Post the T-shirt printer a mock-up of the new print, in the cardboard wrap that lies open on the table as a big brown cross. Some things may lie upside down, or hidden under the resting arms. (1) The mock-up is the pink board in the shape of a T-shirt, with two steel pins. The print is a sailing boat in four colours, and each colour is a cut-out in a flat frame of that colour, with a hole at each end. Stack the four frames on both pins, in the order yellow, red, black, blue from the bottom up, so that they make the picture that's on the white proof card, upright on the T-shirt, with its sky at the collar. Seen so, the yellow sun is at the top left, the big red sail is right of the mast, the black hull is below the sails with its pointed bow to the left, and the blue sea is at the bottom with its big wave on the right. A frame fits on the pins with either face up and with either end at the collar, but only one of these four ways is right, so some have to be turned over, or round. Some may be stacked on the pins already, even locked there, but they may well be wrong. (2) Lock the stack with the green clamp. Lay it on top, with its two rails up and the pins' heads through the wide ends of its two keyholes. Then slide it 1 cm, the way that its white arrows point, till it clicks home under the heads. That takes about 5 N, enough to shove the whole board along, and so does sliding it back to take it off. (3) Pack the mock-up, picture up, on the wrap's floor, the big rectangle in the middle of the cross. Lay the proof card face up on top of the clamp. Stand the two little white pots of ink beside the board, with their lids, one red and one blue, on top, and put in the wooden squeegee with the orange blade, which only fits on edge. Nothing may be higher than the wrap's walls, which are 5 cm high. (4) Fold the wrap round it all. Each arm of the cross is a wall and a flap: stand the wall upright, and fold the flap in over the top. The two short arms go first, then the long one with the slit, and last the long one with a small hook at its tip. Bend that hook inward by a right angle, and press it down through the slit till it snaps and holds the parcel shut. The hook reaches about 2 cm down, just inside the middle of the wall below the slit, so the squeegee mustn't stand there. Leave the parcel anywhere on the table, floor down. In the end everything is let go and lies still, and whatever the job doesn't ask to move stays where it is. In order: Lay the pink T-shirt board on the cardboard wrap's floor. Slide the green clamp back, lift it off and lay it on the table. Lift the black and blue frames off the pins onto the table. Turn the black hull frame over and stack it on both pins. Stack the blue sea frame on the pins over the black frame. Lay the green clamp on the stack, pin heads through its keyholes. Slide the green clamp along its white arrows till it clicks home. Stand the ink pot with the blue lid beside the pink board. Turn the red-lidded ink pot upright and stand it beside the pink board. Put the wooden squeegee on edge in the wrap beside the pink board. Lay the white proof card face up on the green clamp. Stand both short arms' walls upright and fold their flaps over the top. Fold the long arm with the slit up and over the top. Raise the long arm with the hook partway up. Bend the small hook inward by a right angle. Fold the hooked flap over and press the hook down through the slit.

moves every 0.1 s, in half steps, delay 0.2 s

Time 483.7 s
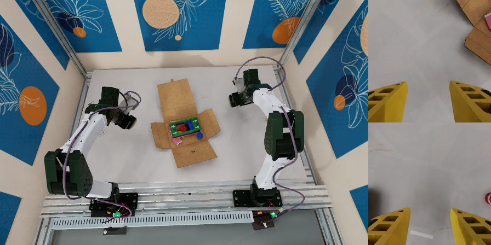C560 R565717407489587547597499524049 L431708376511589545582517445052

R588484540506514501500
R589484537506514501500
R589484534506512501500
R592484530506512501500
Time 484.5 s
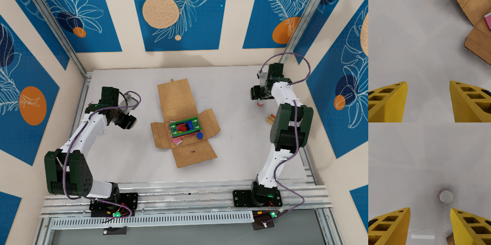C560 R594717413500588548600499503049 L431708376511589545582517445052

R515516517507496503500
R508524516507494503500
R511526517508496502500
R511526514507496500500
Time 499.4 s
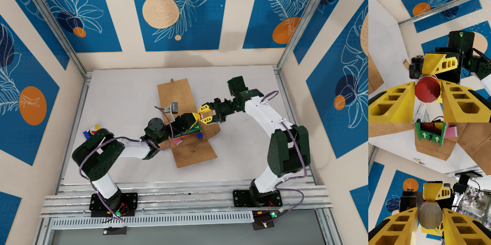C560 R513690365411545495522533408028 L511689365588495546510405471030

L501498497502500499490
L499500498500500500490
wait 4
R501500502500500500522
R500500500500500500522
R500500500500500500515
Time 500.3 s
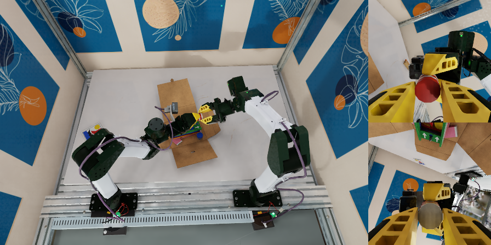C560 R513690365411545495522533408035 L511689365588495547510405471029

hold
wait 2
R523490502 L480500491
R544480506500502500500 L462502484
R563472506 L463508483490496511490
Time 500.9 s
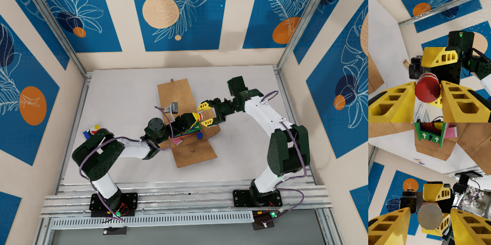C560 R513690365411545494522533408049 L511690365588495547510405471029

R572472502 L474496488484492519490
R576494498504500491500 L485494498478490525490
R580514495512500481500 L489512502473488533490
R567524494512500481500 L494522506477490531490
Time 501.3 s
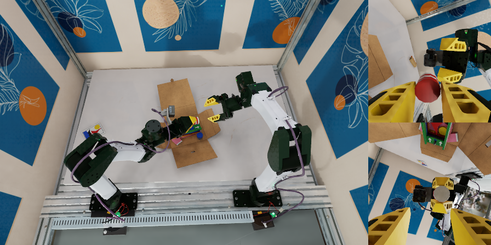C560 R522685368412547498520535409049 L506691362587505549517404479029

R573532500516502473520 L495530503476490534490
R580534504519502467520 L492528503476490538490
R573530504519502470510 L494514501482492532490
R579530505519500467521 L490506499485492533490
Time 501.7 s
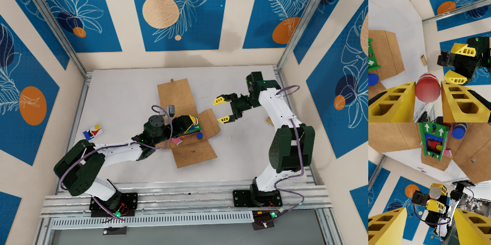C560 R533689370417556503523539411069 L506696363582526551533406494029

R584528507520498464520 L487510498483492537490
R576524505519500467510 L489510497485494533490
R582526508517498463505 L486508497486494534490
R586530506518498461505 L485516495484494538490
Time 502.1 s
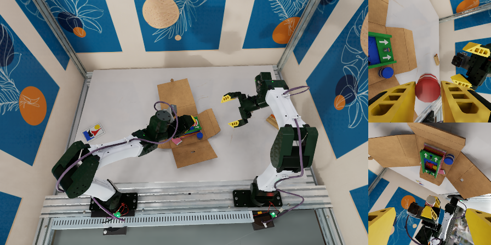C560 R544694372427567510528543414089 L505698363575542551547412505029

R581526506516498464500 L486514497487496536490
R587528507514498461500 L486518497486496539490
R591530510514496458500 L483536496482496544490
R583528510512496462500 L485540495481498542490
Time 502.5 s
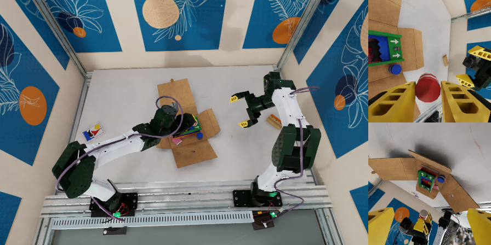C560 R554698374438577515535544417093 L504697363567555551558419512029

R589532511511496460500 L482540494481498545490
R594534515509494457500 L479538492482498547490
R589532515508494460500 L481532493484500543490
R594534519509494457500 L478534490483500546490
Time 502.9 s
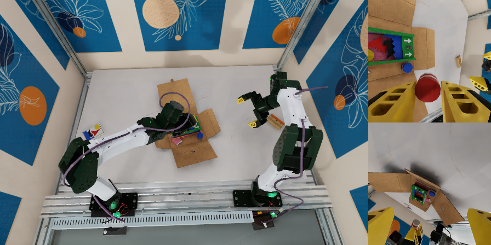C560 R564701375450585518542542420093 L504700364556568547569430519029

R599534519508494455500 L475536490483500548490
R594530519507494458500 L475534490483500546490
R601532522506494456500 L474534488485502547490
R604532523504494453500 L468536487484502550490
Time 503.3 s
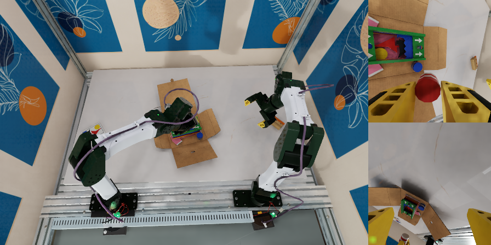C560 R576706377467593518552534421093 L504703364541581542581446525029

R598528522501494457500 L471532487485502547490
R603528521500492455500 L468532487483504548490
R609528520498492454500 L464532484482504551490
R603526519499494456500 L466530486486504549490
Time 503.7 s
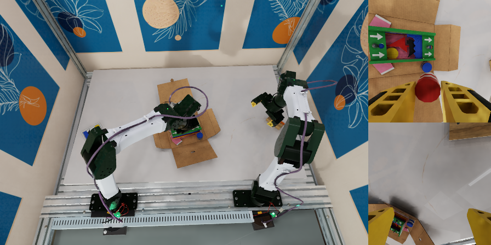C560 R587711380482597517559524423093 L503706364526589537588462528029

R605530517496494455500 L463530483485506552490
R607528516493494455500 L461530482483506553490
R605526517493494458500 L459528483484506550490
R583534512496496467500 L459540483486504542490
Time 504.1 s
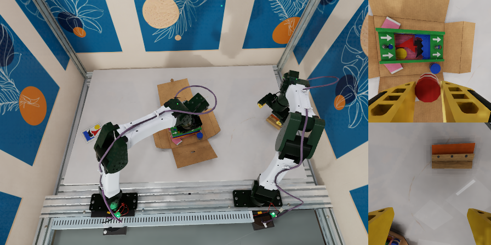C560 R599715382499599514565511425093 L503708364511594532594479528029

R557538505497496476500 L458550481488504533490
R538540500499498484500 L466550483490504525490
R529546494497500488500 L470550486492504521490
R524548490496500490500 L474550488493504519490
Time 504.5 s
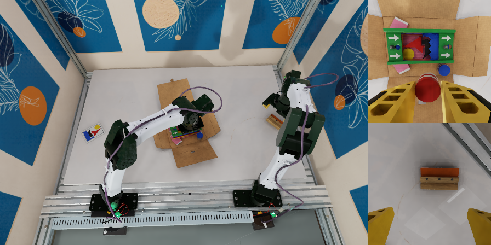C560 R606719385508599514568505427093 L502712364502596529595490528029

R524542490496500490500 L479548492494504518490
R524538490496502490500 L484544493495504515490
R524536490495502491500 L485542495497504514490
R521538489495502491500 L485540495497504514490
